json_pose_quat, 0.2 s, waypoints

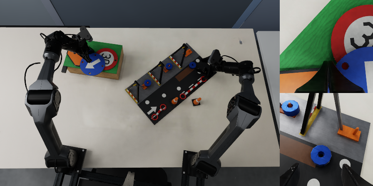R 507 -342 50, 34 66 -67, 89 -46 0, 58. L 525 238 122, 29 -43 -86, -83 -56 0, 0. Camera 43 -14 970, 30 0 -95, 4 -100 1
{"right": {"position": [0.507, -0.342, 0.050], "rotation": [0.211, -0.781, -0.474, -0.347], "gripper": 0.058}, "left": {"position": [0.525, 0.238, 0.122], "rotation": [0.127, 0.851, -0.451, 0.237], "gripper": 0.000}}

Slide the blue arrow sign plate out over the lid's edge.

{"right": {"rotation": [0.212, -0.782, -0.473, -0.346]}, "left": {"position": [0.523, 0.235, 0.123], "rotation": [0.128, 0.849, -0.456, 0.235]}}
